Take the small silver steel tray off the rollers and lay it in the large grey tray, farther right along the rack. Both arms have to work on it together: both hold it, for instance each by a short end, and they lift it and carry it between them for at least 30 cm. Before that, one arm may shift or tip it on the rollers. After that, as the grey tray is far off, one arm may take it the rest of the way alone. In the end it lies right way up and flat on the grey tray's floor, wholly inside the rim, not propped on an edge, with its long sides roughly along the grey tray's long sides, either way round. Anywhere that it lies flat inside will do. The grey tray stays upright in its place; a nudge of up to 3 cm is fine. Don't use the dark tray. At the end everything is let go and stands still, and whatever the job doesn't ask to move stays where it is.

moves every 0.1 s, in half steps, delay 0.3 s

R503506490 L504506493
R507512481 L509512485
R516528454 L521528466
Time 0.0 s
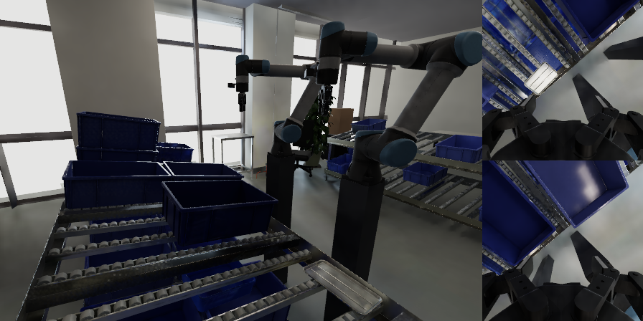C514 R499513595501600500517500599085 L573511468497600501520500598085

R523540434500498500500 L528540449500498500500
R536560405498494499500 L540562429502494501500
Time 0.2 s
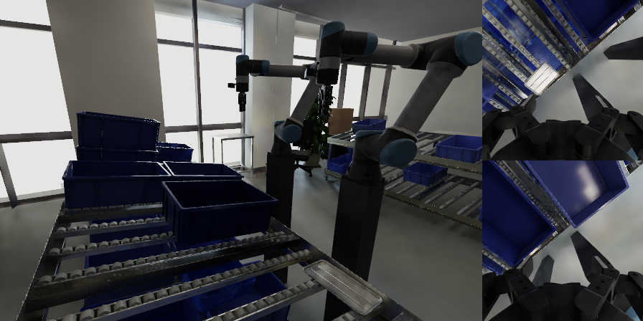C514 R499514594500600500517500599085 L574512467497600501520500598085

R544572389498490499500 L547574418502490501500
R551584377497488501500 L551588414503486502500
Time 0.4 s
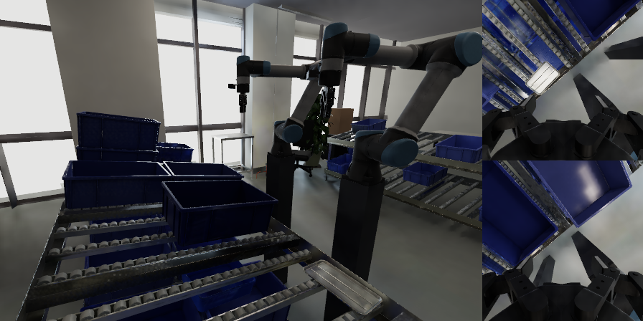C514 R500516590500600500517500599085 L575514464497600500520500598085

R553586376497486501500 L551590414503486502500
R558588376495482501500 L549594418503482502500
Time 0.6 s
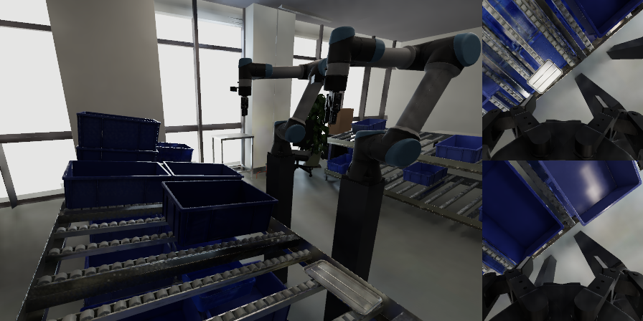C514 R504522578500600499514501599085 L580521455496600501517500599085

R558590376495480501500 L548594419503480502500
R560592380495478501500 L545598425505478503500
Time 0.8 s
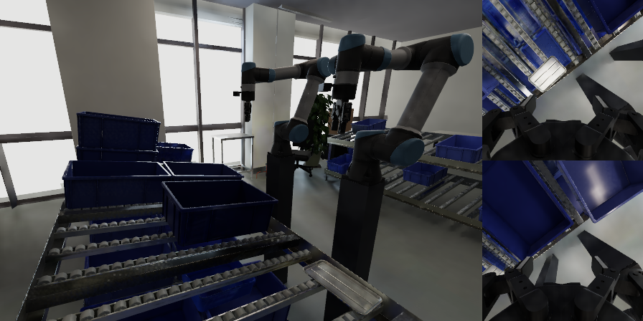C514 R508530566498600498509502600085 L584529447495600501512499599085

R559592382496478502500 L546598427507478504500
R562594385495474501500 L543600432507476504500
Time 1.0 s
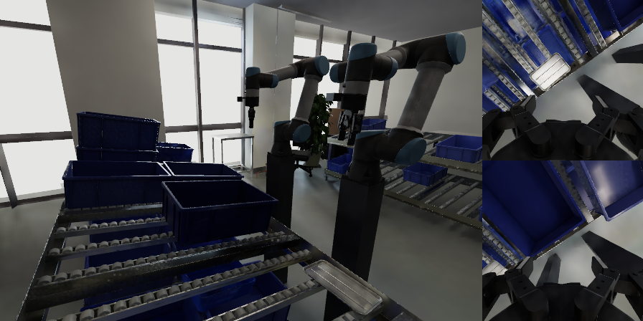C514 R513537555498600496503504600085 L588537439493600502506499600085

R562596385495474501500 L542602434507474504500
R564598389495474501500 L540604438507472504500
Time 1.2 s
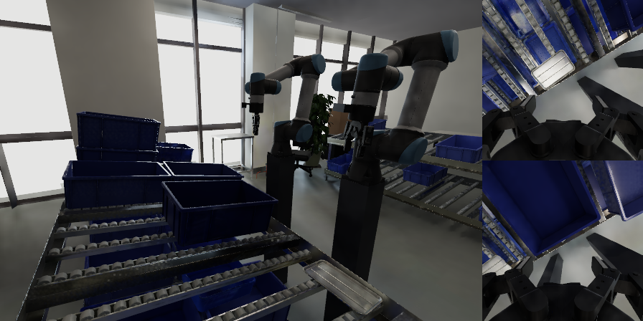C514 R518545543497600494496506600085 L592546432492600503499497600085

R565598387495474504500 L540604440507472504500
R564596389493472503500 L537604445506472506500
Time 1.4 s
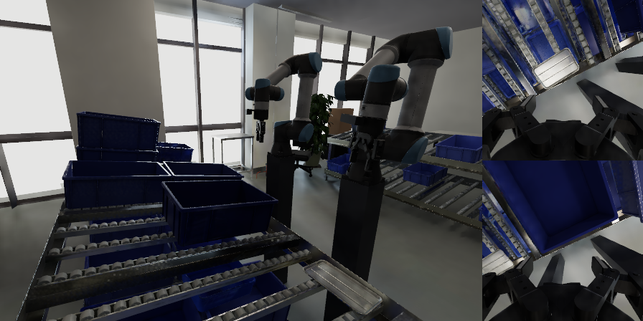C514 R523553532497600491487508599085 L595555426490599504491495600085

R564596389493472503500 L536606447506474506500
R564598394493474503489 L534606451507474504489
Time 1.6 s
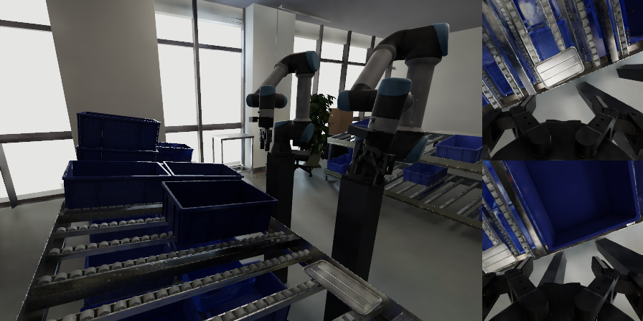C514 R529562522496599489479510597085 L599564420487599505482493598085

R564600394495474504489 L533606452507474504489
R564602396495474504479 L530606457505474503480
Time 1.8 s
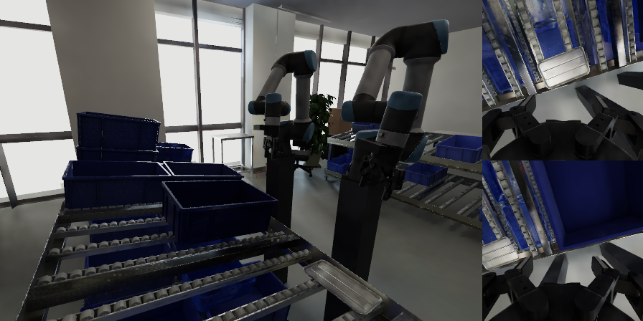C514 R533569514496599487472512595085 L601571416485599505476492597085

R564602396495476504489 L526606460504474505489
R565606399493478503479 L524606463505476503480
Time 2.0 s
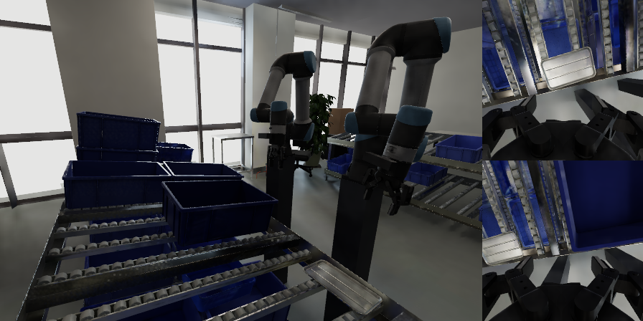C514 R540580501496599484462514592074 L604583410483598505467489594074

R564606401493480503489 L523606465507478504489
R567610405496482502479 L521606468505482503480
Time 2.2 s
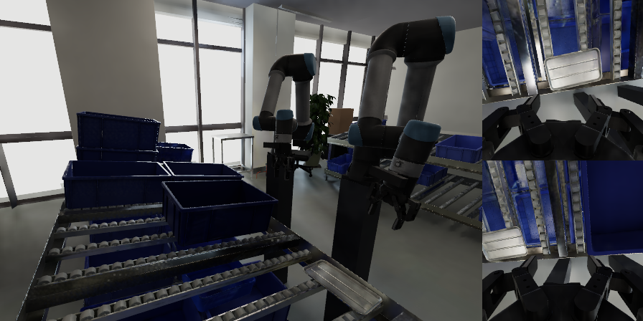C514 R546589491496598481455515588063 L606592406481598505459488591064

R567610405498484503489 L519606472505484503489
R565614411499488502480 L515602479503488502479
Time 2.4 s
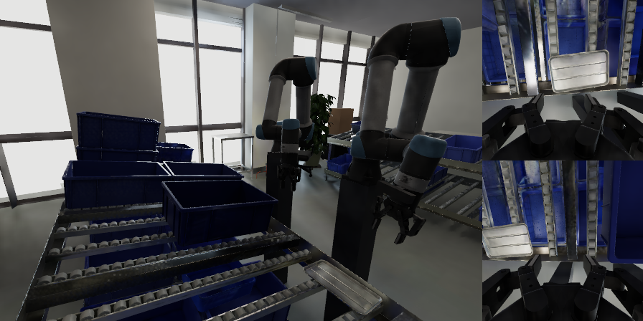C514 R551598482496598479449517584052 L608602402480598505453486587053

R565614415499490502489 L513600482503492502488
R557604429500496500479 L510590492502496501479
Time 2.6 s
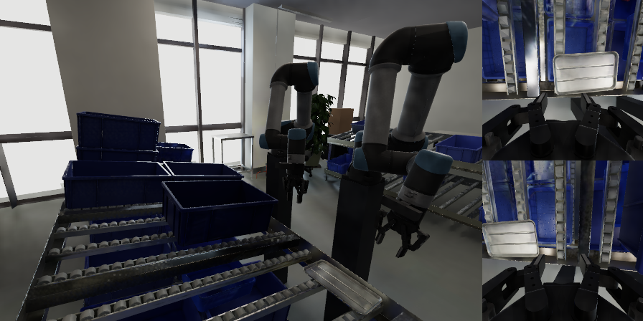C514 R556605475497597478446517582046 L610609400478598505450485585047

R551594438500498500488 L508582495500498500489
R539576454500500500490 L504564500500498500491
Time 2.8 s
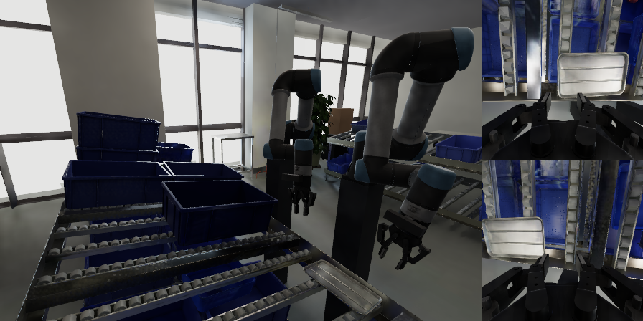C514 R563618464497597477442517579031 L611620397477597505447483583030

R535566465 L504552500
R521544480 L503534502
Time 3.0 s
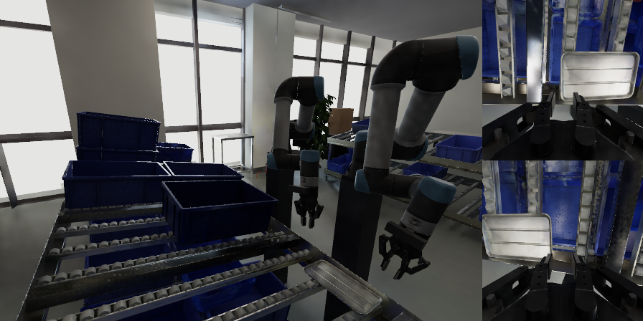C514 R568626458497597476441518579019 L611628396477597505446483583020

R516532489 L502524504
R507516497 L502512504
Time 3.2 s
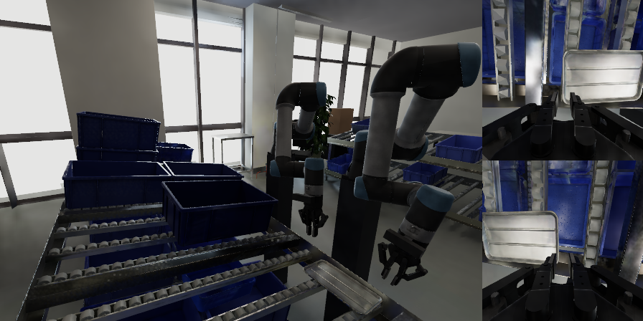C514 R571632454497597476441518579019 L611633396477597504446483582019

R505512503 L502506504
R502506504 L502502504
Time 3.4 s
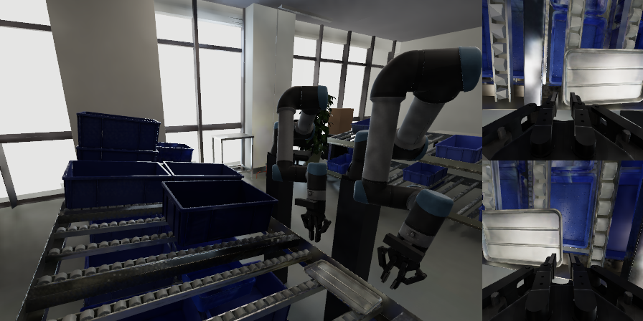C514 R572635452497597476441518579019 L611635396477597504446483582019

R502506504 L502502504
R501506505 L502502504
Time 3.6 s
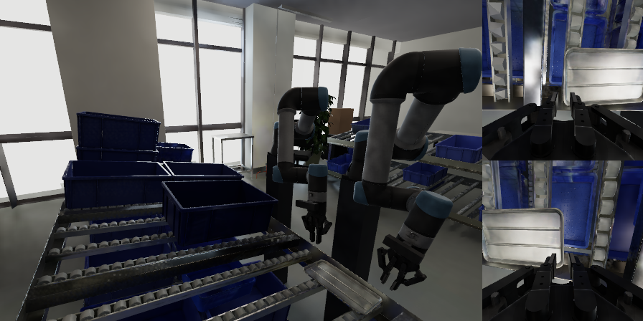C514 R573636452497597476441518579019 L611635396477597504446483582019

R501506505 L502502504
R501506505 L502502504
R501506505
R501506505
R501506505
R501506505
R502504504
R501502503
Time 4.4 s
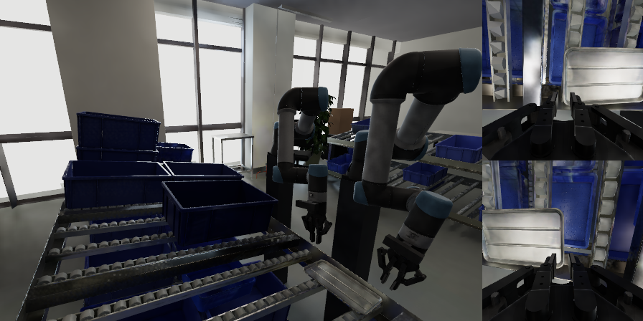C514 R573636452497597476441518579019 L612636397477597505446483582019

hold
hold
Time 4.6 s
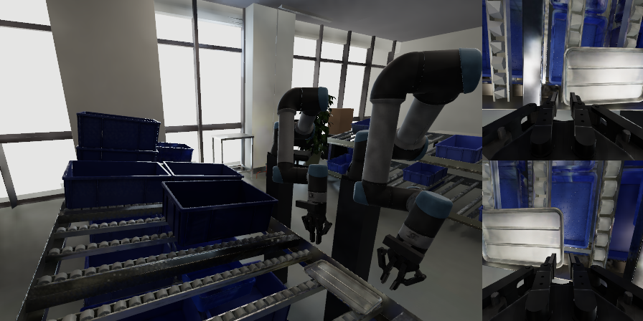C514 R573636452497597476441518579019 L612636397477597505446483582019

hold
R499512497 L496510500
R495524492 L490522497
R491546483502500501500 L481544496
R488558477 L473558495502502501500
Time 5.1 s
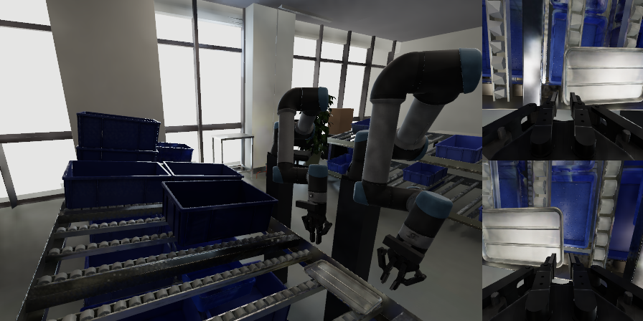C514 R573637452497597476441517579019 L612636397477597505446483582019

R488568474 L470568496
R488568474502502501500 L468568495
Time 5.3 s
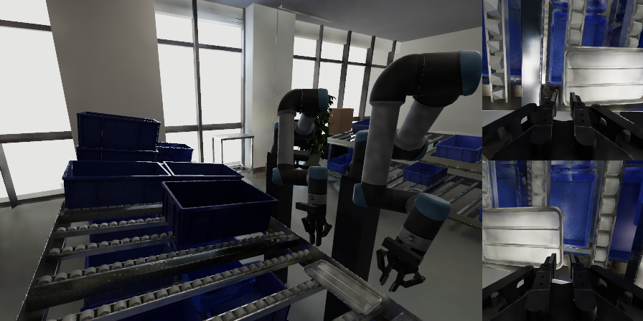C514 R572640451497597477441517579019 L611639396477597505445483582019

R489558479 L476558497
R491548483 L479548499
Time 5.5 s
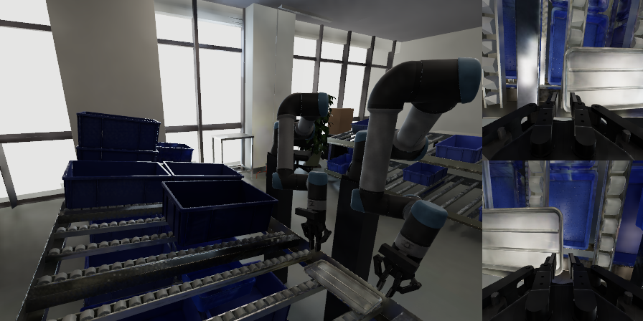C514 R571647449497597477441516579019 L608646396477597506446482582019

R496532491 L488532500
R498524492 L489522498
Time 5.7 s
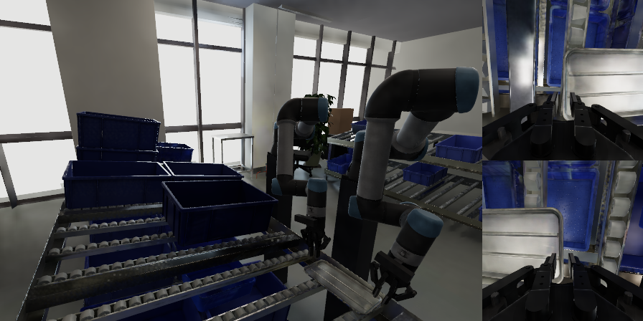C514 R571653447496597478441515580019 L606652396477597506446482582019

R497512493 L492512498
R497506493 L492508498
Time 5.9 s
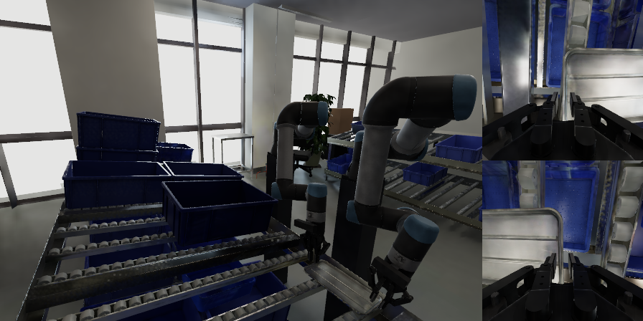C514 R570655446496598478441515580019 L605654396477597506446482582019

R498502496 L495502497
L495500497
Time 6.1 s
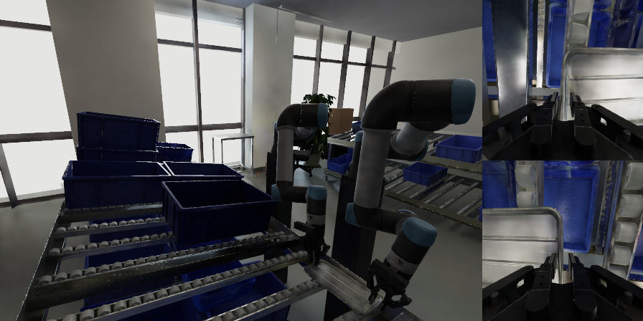C514 R570657446496598478441515580019 L605656396477597506446482582019

L495500497
L495498497
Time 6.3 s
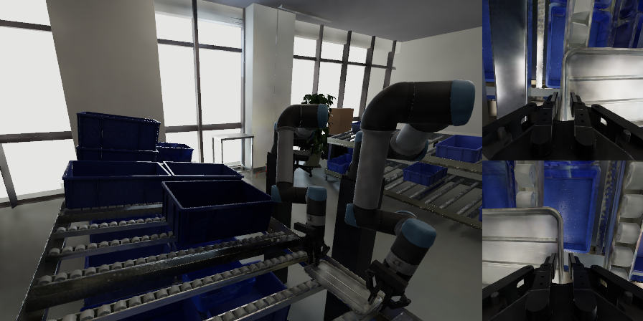C514 R570658446496598478441515580019 L605657397477597506446482582019

L495498497
L495498497
L496498495
L496498495
L497498498
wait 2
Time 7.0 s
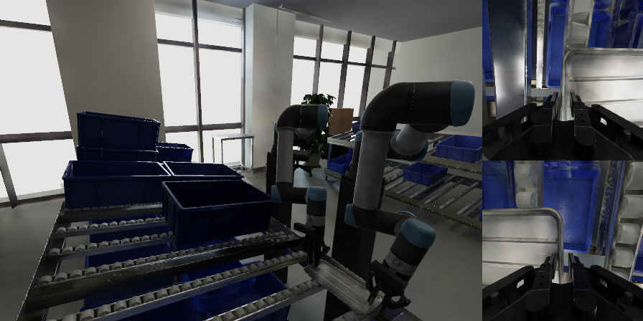C514 R570658445496597478441515580019 L604657396477597506446482582019

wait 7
R500500500500498500481 L497502498
R500500500500500500481 L497504498
R500500500500500500482 L497504498
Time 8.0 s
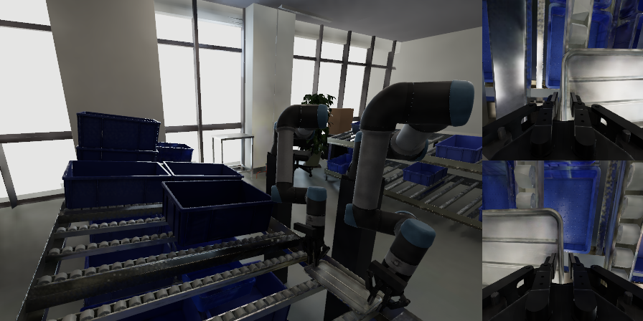C514 R570658445496597478442516580019 L604657396477597506446482582019

R500500500500500500492
R500500500500500500492
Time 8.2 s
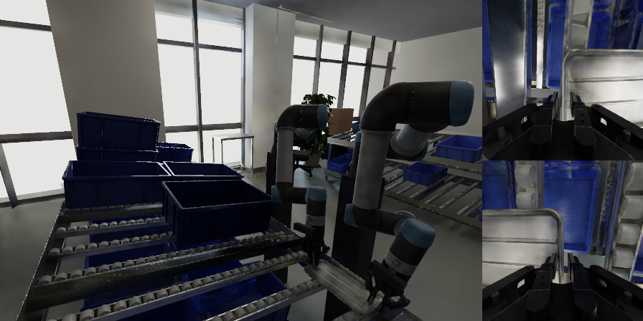C514 R570658445496597478441516579008 L604657396476597506446482582019

R500500500500500500492 L502504504
L502504504
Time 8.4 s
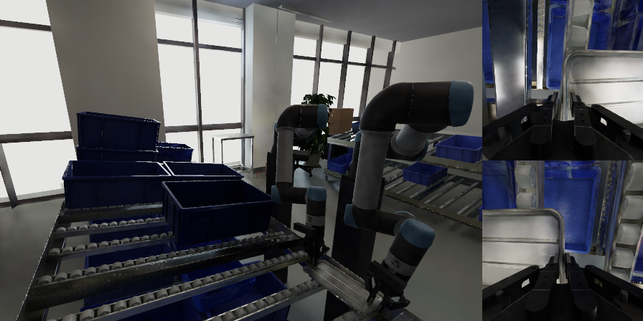C514 R570658445496597478441516579008 L603657396476597506446482582019

hold
hold
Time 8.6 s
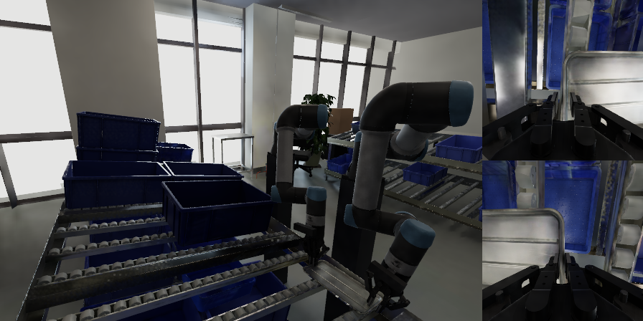C514 R570658445496597478441516579008 L603657396476597506446482582019

L501502503
hold
R500496500 L501502503503498499492
R501490498 L502502501503498499492
R501486498 L502496501500500500482
R501484498 L500492500500500500488
R500482500 L500486500500500500490
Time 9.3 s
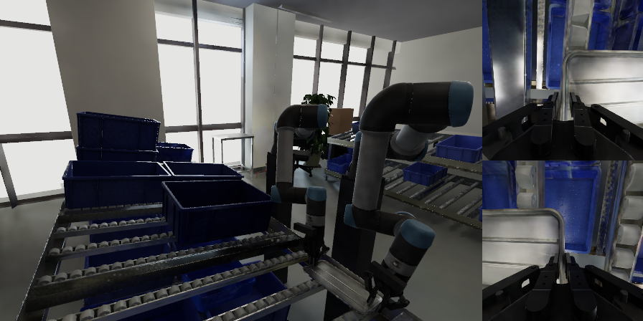C514 R570658445496597478441516579008 L604658396477597507446481582012

R501478498 L498482499500500500492
R499464497 L497466498500500500492
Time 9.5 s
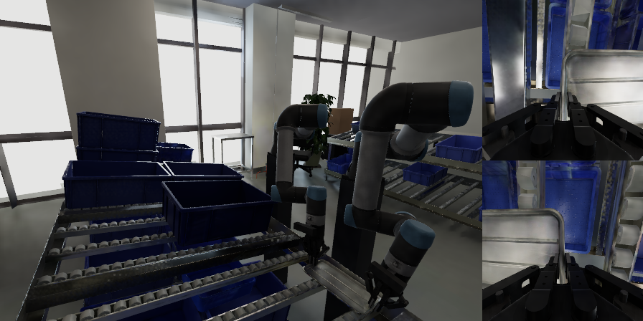C514 R570657445496597478441516579008 L604657396477597506446482582009

R498452499497500498492 L497454498500500500492
R496432500492498493492 L493432500
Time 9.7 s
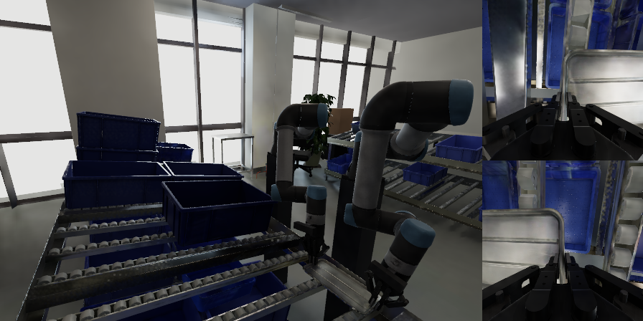C514 R570656445496597478441516579008 L604656396477597506446482582008

R495420501486496489492 L492418502
R487398506477494484492 L487396506
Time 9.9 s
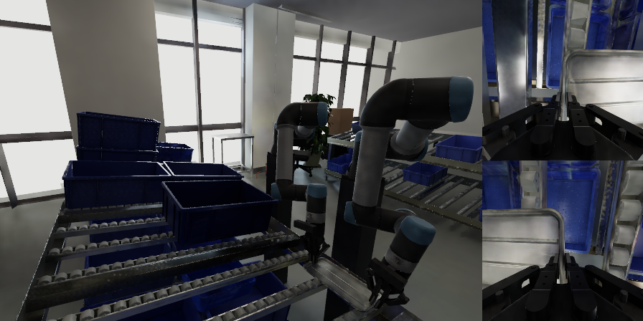C514 R570652445496597478441516579008 L603652396477597506446482582008

R485384510468494479492 L484386511
R479376520462494475493 L479380520
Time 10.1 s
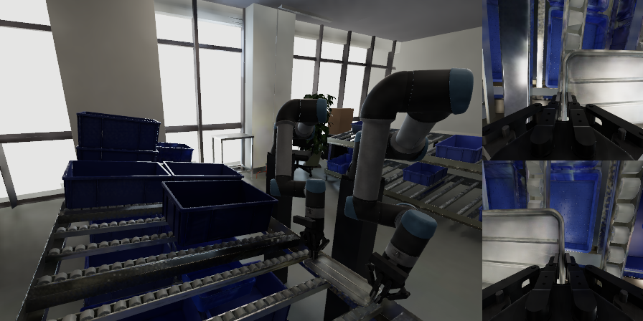C514 R569646445500597474441521578008 L603646396477597506446482582008

R476378528460492474493 L475382527
R468382542463492476494 L466386540
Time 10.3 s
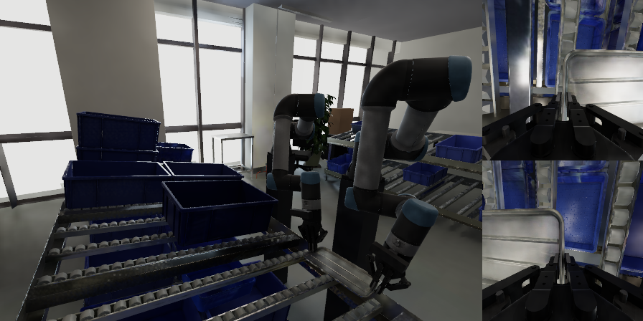C514 R568639446504595468441528576007 L602638397477597506446482582008

R462386547467492478494 L461392549
R455396559475496483495 L454402561
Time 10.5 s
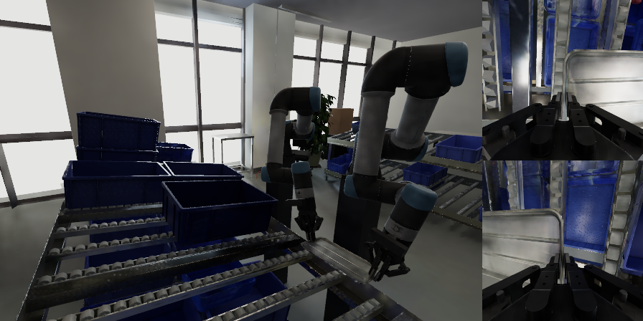C514 R566629448513589457443542570006 L600628399477597506446482582008

R453404567481496489495 L452410569
R447418578490498494495 L445422579
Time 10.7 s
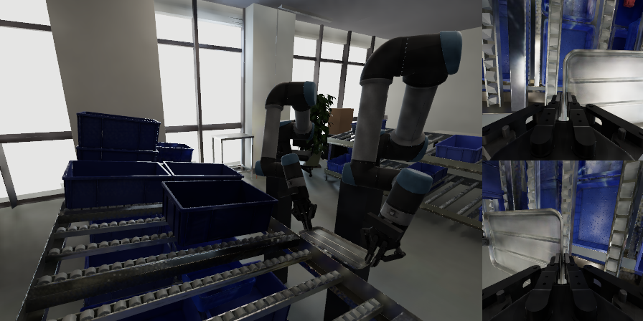C514 R563619452521583448445554563005 L597617403477597506446482582008

R443424583495498497495 L442430584
R439436590 L439444590
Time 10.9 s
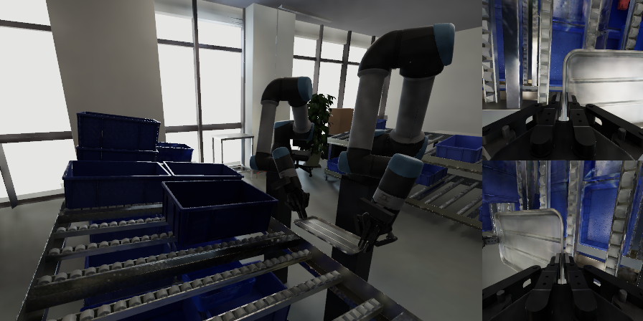C514 R559610458526577442447562558005 L593609408477597506446482582008

R440444592 L437450593
R438456596 L437460597
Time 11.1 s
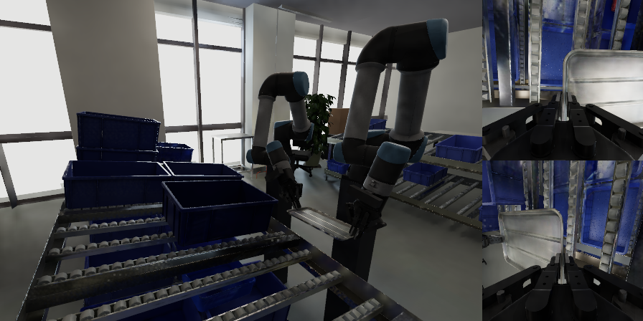C514 R554603465528575440448564556005 L588602415477597506446482582008

R437460597 L436464599
R436466599 L435472601
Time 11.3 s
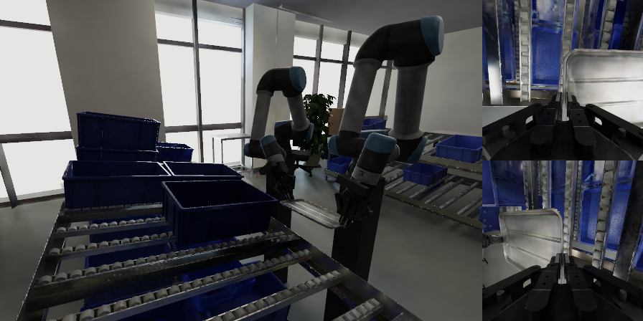C514 R548598473528575440448565556005 L582597424477597506446482582008

R436470599 L433476600
R435476601 L435480601
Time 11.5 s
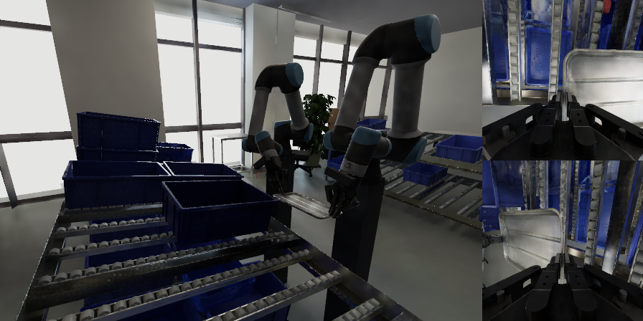C514 R542594482528575440448565556005 L576593433477597506446482582008

R437478602 L434482603
R438482600 L435486601
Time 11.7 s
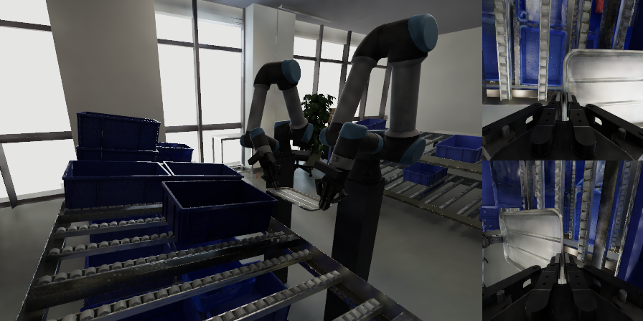C514 R534591494528575440448565556005 L568590444477597506446482582008

R439484598 L436490599
R445488588 L442492589
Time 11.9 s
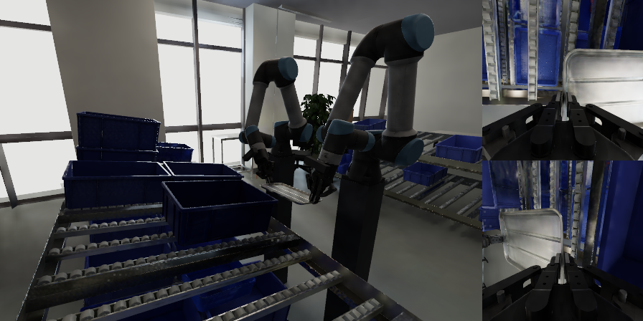C514 R530590501528575440448565556005 L564589451477597506446482582008

R450490580 L449492581
R461492561 L460494562
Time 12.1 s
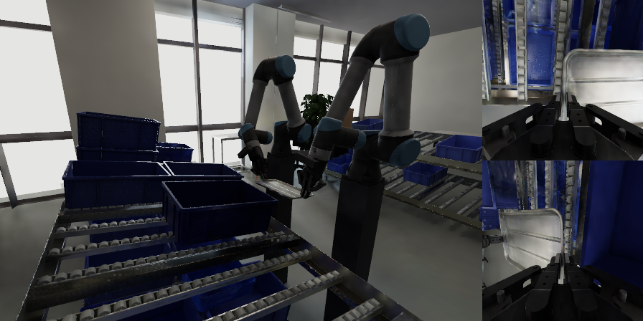C514 R522589512528575440448565556005 L556588463477597506446482582008

R469492551 L466496552
R482494534 L478496533
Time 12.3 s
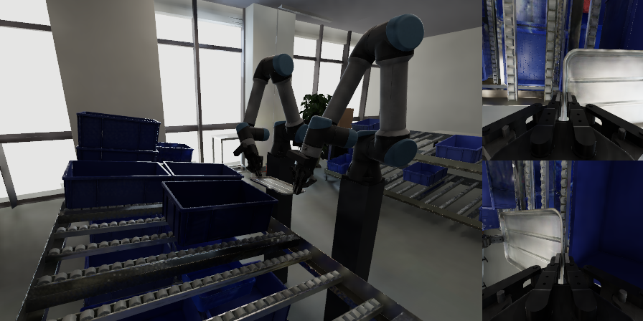C514 R517588520528575440448565556005 L551587470477597506446482582008

R489494522 L485498521
R498496508 L493498508
